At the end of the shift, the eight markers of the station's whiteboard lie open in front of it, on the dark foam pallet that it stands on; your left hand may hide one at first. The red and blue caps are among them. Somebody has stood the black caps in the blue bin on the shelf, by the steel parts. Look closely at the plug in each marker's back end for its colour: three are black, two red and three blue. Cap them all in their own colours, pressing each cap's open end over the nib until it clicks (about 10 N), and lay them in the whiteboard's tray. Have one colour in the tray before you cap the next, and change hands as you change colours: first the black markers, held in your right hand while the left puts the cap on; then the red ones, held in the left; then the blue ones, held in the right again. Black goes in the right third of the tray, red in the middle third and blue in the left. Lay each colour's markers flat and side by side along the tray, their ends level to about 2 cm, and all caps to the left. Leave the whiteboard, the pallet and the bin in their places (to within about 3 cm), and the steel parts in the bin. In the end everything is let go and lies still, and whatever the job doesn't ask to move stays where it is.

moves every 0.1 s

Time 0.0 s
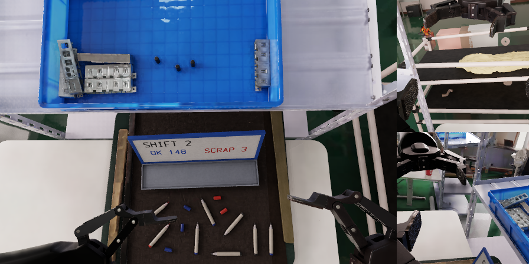C577 R515581236403506525524487596098e617581160 L496584228599508514513512401098e390587167

R501507500498500499460 L497503507499499501460
R501514501495500498460 L494505513499497502460
R502524502491500496460 L490508524498495503460
R502530502489500494460 L486511530497494504460
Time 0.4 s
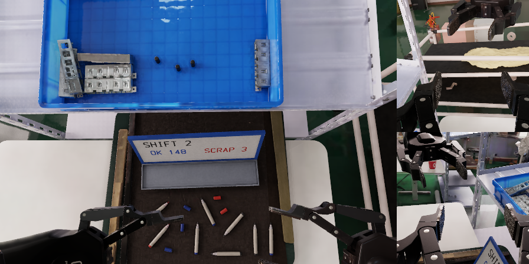C577 R516586236404510525524494597058e617581161 L494587232598510517516510402058e390586168

R502530502490499494466 L486511531497494504466e498486511
R503530502490500495478 L487509530498495504479e498485511
R503531502489500495491 L484509534498494505492
R502534502488500494500 L483508536498493505500
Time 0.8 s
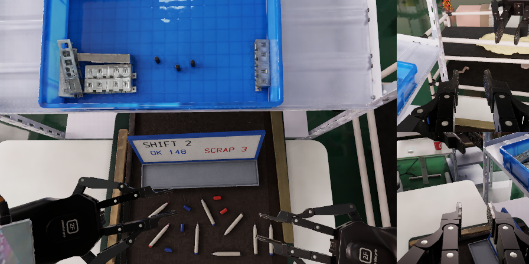C577 R517601237405523521524510597025e617579164 L488593247595519525524507403024e390581173

R501519502493500496500e501492506 L491503521499496502500
R501520501494501496500e502492504 L491504521499496502500
R503526503491502495500 L488509527497495503500
R503534503489502494500 L486511533497493504500
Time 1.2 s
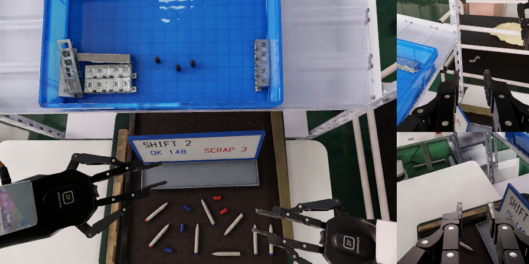C577 R518611238407531520527520594024e616577167 L483597257592524531531504405024e391579177

R502519502493501496500 L493503521499496502500e500490507
R502520501493501496500 L492504521499496502500e501489508
R502526502491502495500 L486508528498494504500
R502535502489502493500 L483510535498493504500
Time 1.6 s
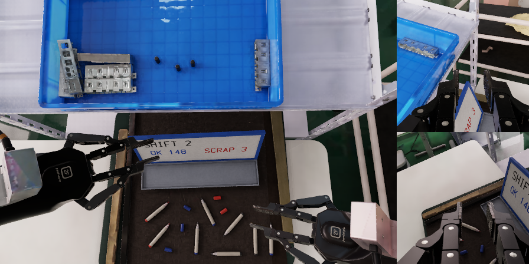C577 R519621238410540517530530590024e615577170 L479601266588529537537503407024e392575181

R501520502494501496500 L492504522499496502500
R502519502494501496500 L493504521498496502500
R503527502491502495500e496494510 L489508527498495503500
R503533502489503493500e494494512 L486510534498493504500
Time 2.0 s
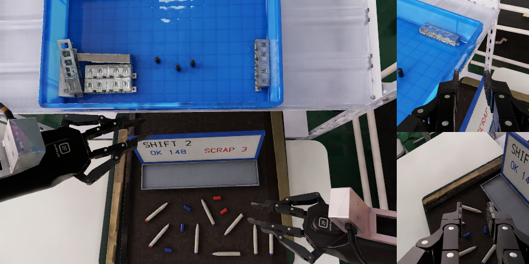C577 R520631238413548514535539585024e613576174 L474605276584534542544502410024e395573185

R502519503494503496500 L493503521499496502500
R501516503495502496500 L493503521499496502500
R502522502491503494500 L488509527498494503500
R502527502490504493500 L486511533498493504500
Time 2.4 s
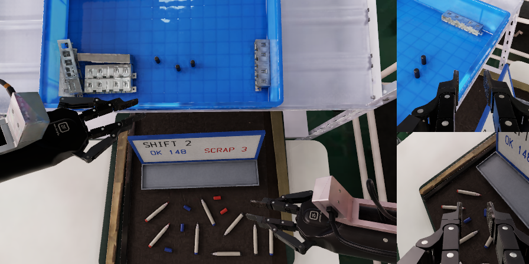C577 R521640239417555512542546579024e611575177 L469609286579539547550502414024e398570190

R501515502495502496500 L493504521499496502500
R501514501493503495500 L494503522499495502500
R502517502489505492500 L489508528498492504500
R501516502492503493500 L489508525498493504500
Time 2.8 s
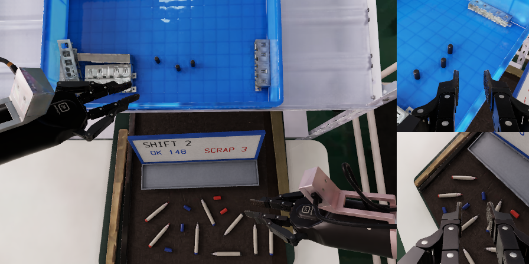C577 R522647239423563509550551570024e608573181 L465612296573544553558502419024e401568193

R501514502492504492500 L493505521498493504500
R502517502488507490500 L493506522497491504500
R501515502488507489500 L494506521498491505500
R501513502488508488500 L493509517497490506500
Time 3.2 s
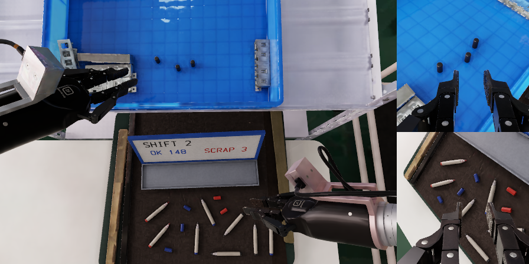C577 R523653239433574504564555554024e604569187 L462615304563551559568501427024e401567193

R501507501493504493500e491486513 L496505509499495504500
R500504501494504493500 L499502506500495504500
R502505502490509490500 L497505508498490504500
R499503502490509488500 L501502507499491506500
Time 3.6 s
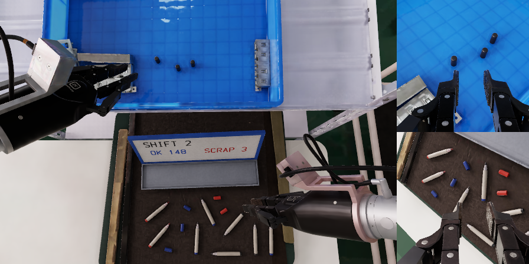C577 R523655239443582500576553539024e599563194 L461618308552556564577502436024e399566192

R500505501489509487500 L500502505499491506500e494486497
R501506500490509487500 L501499506500491506500e497484500
R501505501491509487500 L502496506500492506500
R502505500491510487500 L504495506501496504500
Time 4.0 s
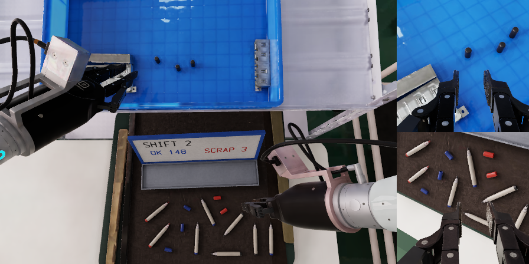C577 R523658239458590494589543519024e587557202 L461620310539561569584506447024e398562192

R501505501491511487500 L507497505501499502500
R501505500492510486500 L505501505
R501505500493511486500 L505502505
R500504500495509489500 L503502504
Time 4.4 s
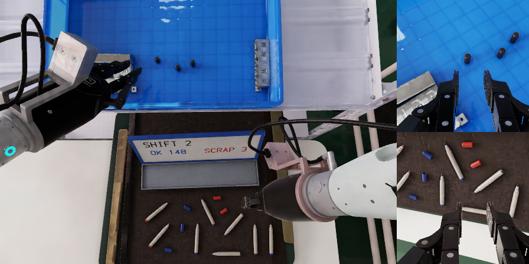C577 R524660239472595489596528501024e574553208 L462620311538561570585508447024e399562193

R501503501496506492500e469490507 L502503503
R501501501498503495500e482492504 L501502501
R499499501 L501501501
hold
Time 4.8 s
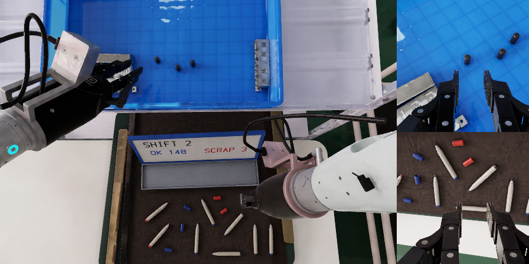C577 R524661239479597487598521495024e566551210 L463620312538561570585507447024e400562194

hold
hold
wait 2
R502506497 L501503502
R504512492 L501505503
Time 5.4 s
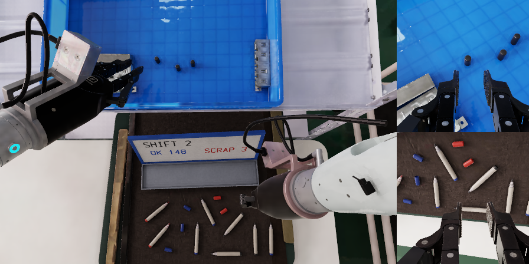C577 R524661239479597488598521495024e568552209 L463621312538561570585508447024e400562194

R508522484500500499500 L502509504
R510529479500499498500 L503510505
R511531478 L504511505
R511530479500499498500 L504509505
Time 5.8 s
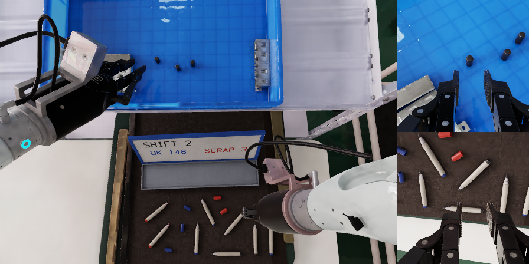C577 R527672231481597488598519495024e576556207 L463624315537561570585508447024e402564195

R511530478 L504509505
R510531477500499498500 L504508505501500499500
R508522484 L503506503
R507521485500500498500 L502506502
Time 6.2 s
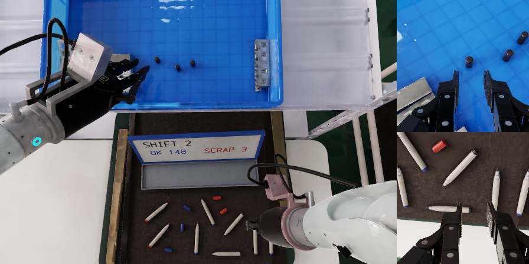C577 R530682224483598488599517495024e581561204 L464627316538560570585508447024e403566196

R508525483 L502506504
R511531475500499498500 L503506504
R511529478501499497500 L503506503
R509527480501499497500 L503505503
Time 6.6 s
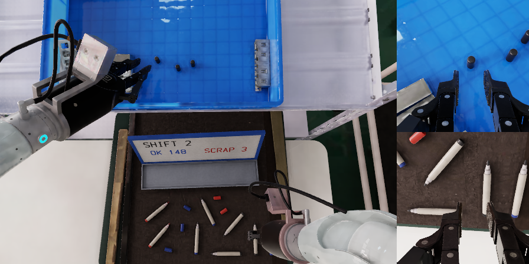C577 R534693217486598489599513496024e584566202 L465629318538560570585508448024e405567197

R505517488 L502503502
R504514490500499498500 L503502502501500499500
R504516491 L502502502
R503513489 L501502501
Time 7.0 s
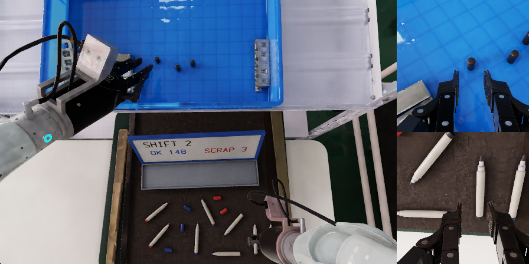C577 R535699213488599490599511496024e584569201 L465631319538559571585508448024e405568197

R503510492500500498500 L502502501
R502511495500500497500 L502502502
R501511493500498497500 L502503502501500499500
R501509496500499497500 L502503503
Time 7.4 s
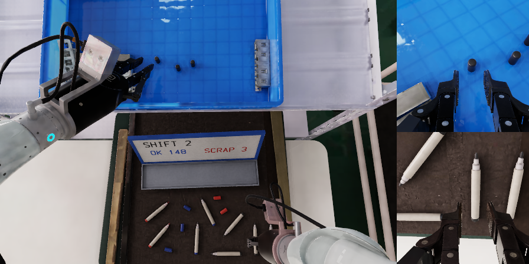C577 R536702212492599490600508497024e582571201 L465631320538559571585509448024e406569197

R501508497501499497500 L502503502
R501508496501500497500 L503502503
R501508496500499497500 L504502503
R500508496500499497500e491511499 L503502503
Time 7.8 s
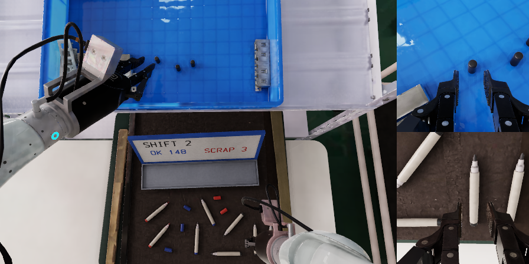C577 R536704211495600492600505497024e579572202 L466633320538559572585509448024e407570198

R501508497500499496500e491512499 L503502503
R501507496500499497500 L503502503
R500505498 L503501502
R501505497 L502501501
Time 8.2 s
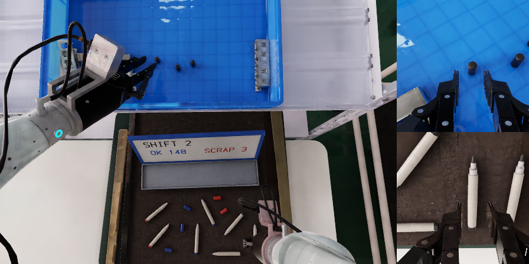C577 R536707211499600492600501498024e577576202 L467634322538559571585509448024e408570199

R500504497
R500502498
R500501498
R501501498
R501501498
R500501498
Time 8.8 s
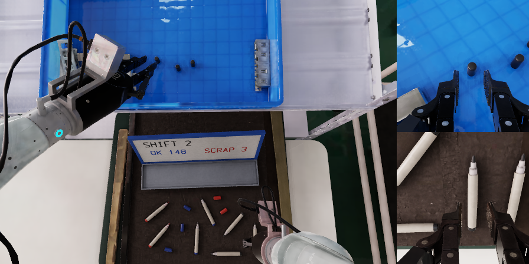C577 R536707211499600492600501498024e576576202 L467634322538558571585508448024e409571199

hold
hold
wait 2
R500504501 L502503502
R500508501 L503506504
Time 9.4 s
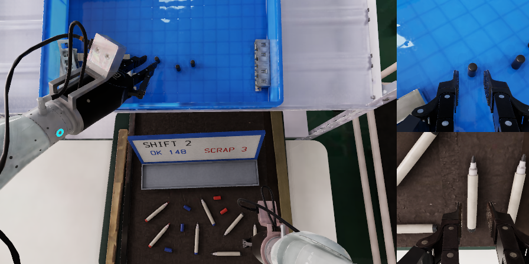C577 R536709211499600492600501498024e576577202 L467634322538558572585508448024e409571199

R499510500 L504507506
R499510500 L505507506
R500509500 L505505506
R500508500 L505505505
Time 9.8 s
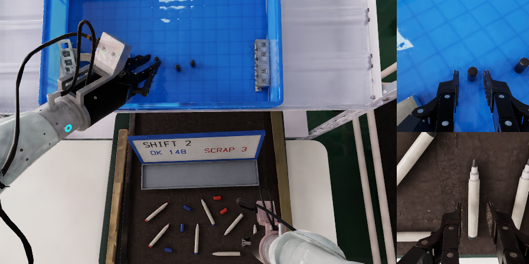C577 R536712210499600492600501498024e575579201 L468637325538558572585508448024e412572201

R500507500 L504504506
R499507500 L504505505
R500507500e498511495 L504504504
R500504500e499509496 L502503502
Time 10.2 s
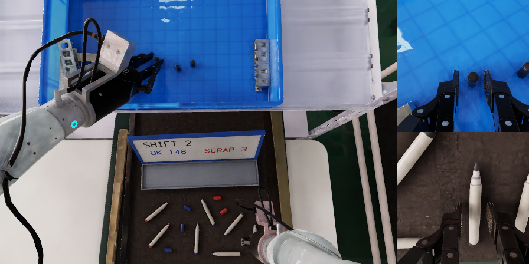C577 R536715210499600492600501498024e574582200 L470638326538558572585508448024e415573202

hold
hold
hold
hold
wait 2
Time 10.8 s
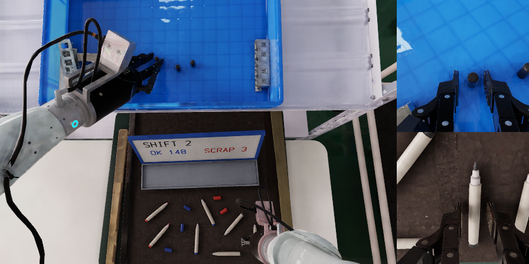C577 R536715210499600492600501498024e574583200 L470638326538558571585508448024e415573202

R500500501500500499476 L500500500500500499476
R500500501500500499476 L500500500500500499476
R499500500500500500485 L500501500500500500486
R500500500500500500491 L500501500500500500491
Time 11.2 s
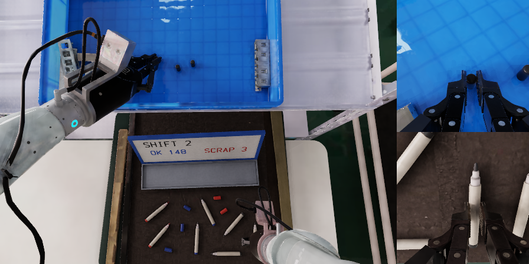C577 R536715210500600492600500498009e574582200 L470638327539558572585507448010e415573202

R499493500500500500491 L499493499500501501491
R499487500500500500491 L499485498500501500491
R499476502500496503491 L500465494499501498491
R498468502500493506491 L500450490499501496491
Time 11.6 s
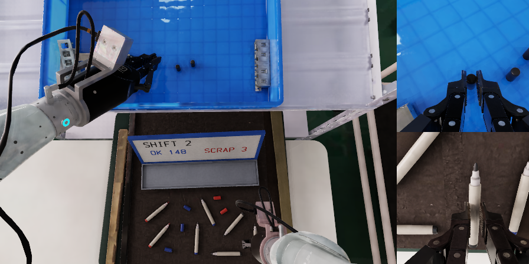C577 R536709210497600492600503502010e577579200 L471631324541559569584504447010e413569202

R497469504500494507491e526487496 L503457481499502494491
R496475504499494507491e522492494 L506473472499503493491
R496478503499494507491 L506487466497503493491
R498486501499497505491 L502493478498502496491
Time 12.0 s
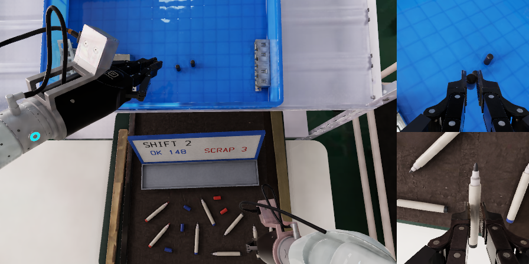C577 R534699212488599490599513511010e586574199 L474621314549557566582495443010e405566197

R497486503500496505491 L503497478498502496491
R495482503500494506491 L509498470497503494491
R493478506500494507491 L511499464496503493491
R496485503500497505491 L504500476498501496491
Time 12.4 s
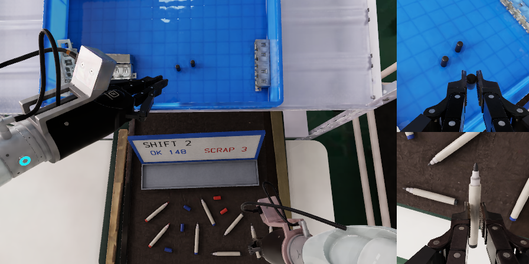C577 R532692213481598489596521519010e590571197 L478620302555556562580486441010e399567192

R497486503500497505491 L505500476498502496491
R495482503501494506491 L510499471497503495491
R493478506501495507491 L512500465495503494491
R496485503500497505491 L507500476497502496491
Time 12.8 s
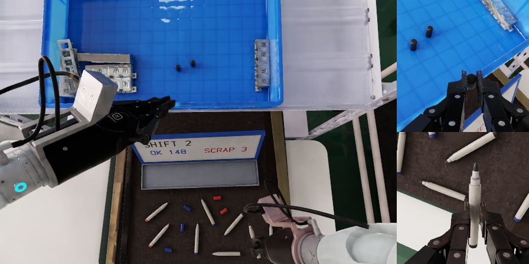C577 R530685214474596489592528526010e594569196 L482620291561555557576478439010e395569187

R497486503501497505491 L507500476497503496491
R495482503501494506491 L512499471496504494491
R494478505501494507491 L514500466494505493491
R495485504501497505491 L508502477496503496491
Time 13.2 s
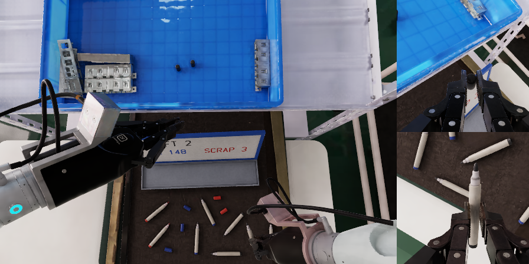C577 R528679216467594488588535533010e597567194 L487620280568553550571469437010e392570183

R497485503501497505491 L508502478496503496491
R495481503502495506491 L513500472495505494491
R494478506502495507491 L516502466493506493491
R496486503501496505491 L509503478495503496491
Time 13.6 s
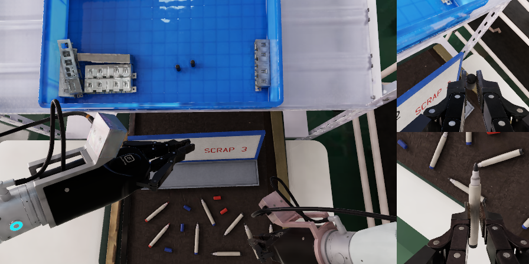C577 R527672217460591488582541540010e599565193 L492621269575551541564459435010e391572181

R496486503501497505491 L509503479496503496491
R495481503502495506491 L514501473495505495491
R494477505502495507491 L517504466493506494491
R496485504501497505491 L511502479496503496491
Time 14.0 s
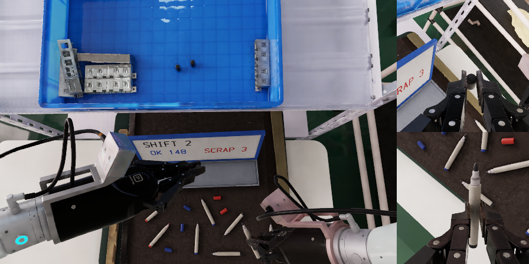C577 R525665219454588488575546547010e601564192 L498622259581549533557450434010e391574180

R495484504501496506491 L511503479495503496491
R494479504502494508491 L515502473494504495491
R493477505503495508491 L516503471493505495491
R492474505504494509491 L516503473493504495491
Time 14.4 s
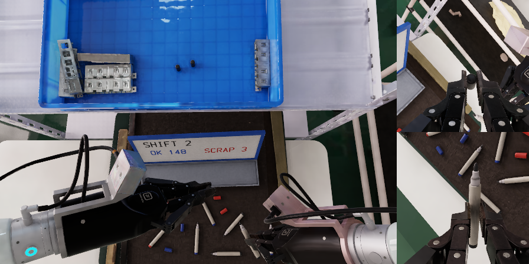C577 R523659220447584487568551553010e602564191 L502623249584547525551443436010e391576179

R491469506504492511491 L516501476492503494491
R491465508505493512491 L515499478491502495491
R490465507505493512491 L513497481490502495491
R492467504505493511491e502490501 L510495486491503495491
